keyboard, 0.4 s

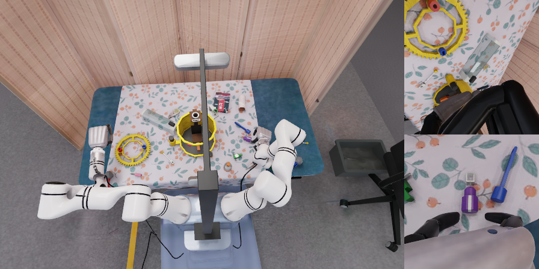R 282 1200 623, -48 86 19, 37 0 93, 37, tips -9 95 123, -22 126 149, -26 82 95, -39 82 75, -57 86 66. L -460 984 538, 40 75 53, -16 -51 85, 0, tips 11 98 104, 37 111 135, 39 81 90, 54 82 79, 65 87 60. Camera 1245, -1 88 48, 100 2 0

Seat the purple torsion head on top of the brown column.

R> a9 f15 w3 q1 l1 z7
